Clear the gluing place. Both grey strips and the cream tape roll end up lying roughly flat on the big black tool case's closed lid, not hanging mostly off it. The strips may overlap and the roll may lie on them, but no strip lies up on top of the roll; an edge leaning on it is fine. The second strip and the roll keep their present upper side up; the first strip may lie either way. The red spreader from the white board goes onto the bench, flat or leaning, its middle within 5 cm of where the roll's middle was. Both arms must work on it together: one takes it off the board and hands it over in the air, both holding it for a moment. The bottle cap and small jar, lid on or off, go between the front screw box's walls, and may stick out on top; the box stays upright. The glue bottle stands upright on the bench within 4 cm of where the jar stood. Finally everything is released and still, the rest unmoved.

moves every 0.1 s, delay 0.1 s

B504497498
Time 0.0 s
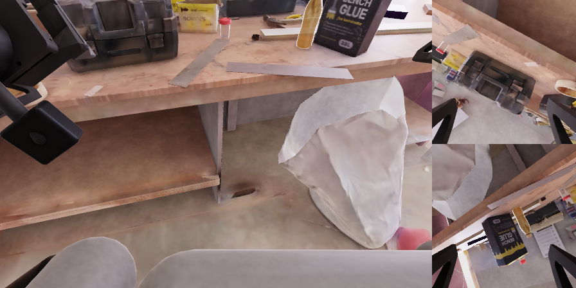C545 R575531316497561579412460527089e614561226 L450531316501562579417545466089e416563226

L501502500 B508494500
L501502500 B511491500
B514489500
B515488501
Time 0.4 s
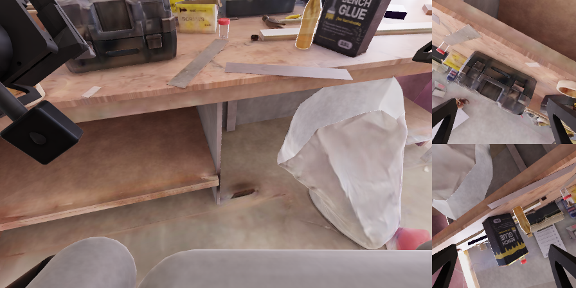C545 R575531317497561579412460527089e615561227 L450531317501562579417545466089e416563226

B516488501
B516488501
B516488501
B516488501
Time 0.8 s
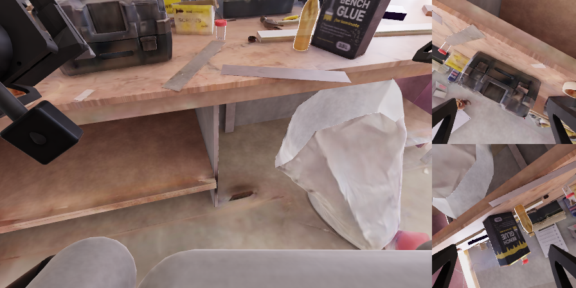C545 R575534318497561579412460527089e615564228 L450534317501562579417545466089e416566226

B515488501
B515488501
B515488501
B515488501
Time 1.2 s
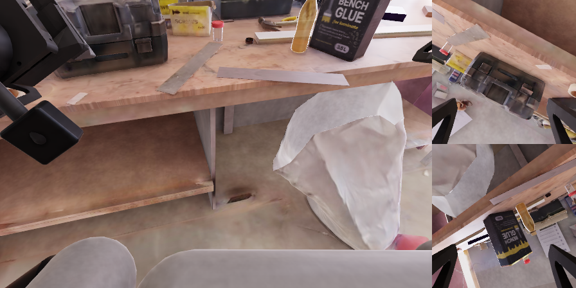C545 R576532318496561579412460527089e616562229 L451532317500562579418545465089e418564226

B516488501
B516488501
B516488501
B516488501
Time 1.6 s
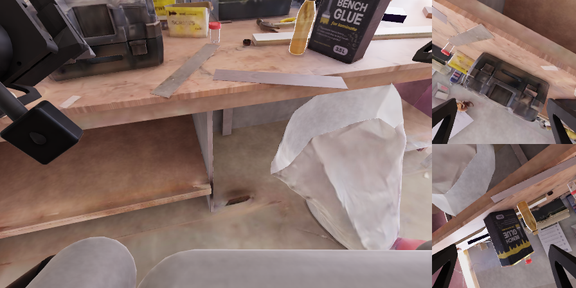C546 R578534315497561579412460527089e618563226 L453534315501562579418545465089e419565224

B515488501
B515488501
B515488501
B516488501
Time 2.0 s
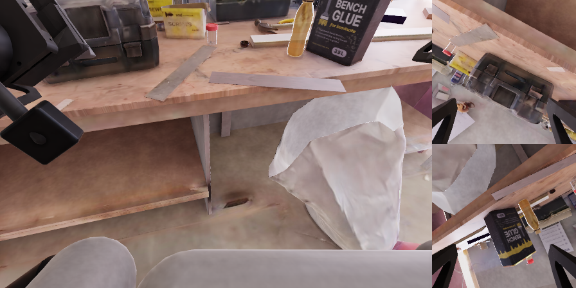C546 R574535316497561579412460527089e614565226 L450535316501562579417545466089e415567225

B516488501
B516488501
B516488502
B515488502
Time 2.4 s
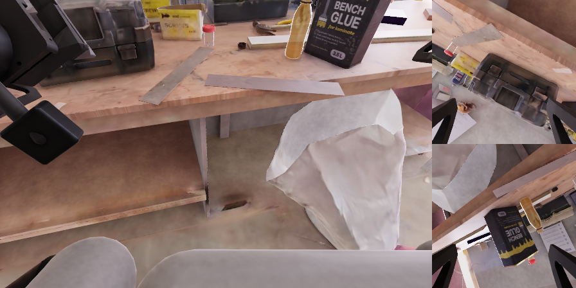C546 R573536318497561579412460527089e613565228 L448536317501562579417545466089e414567226

B515488501
B515488501
B516488501
B516488501
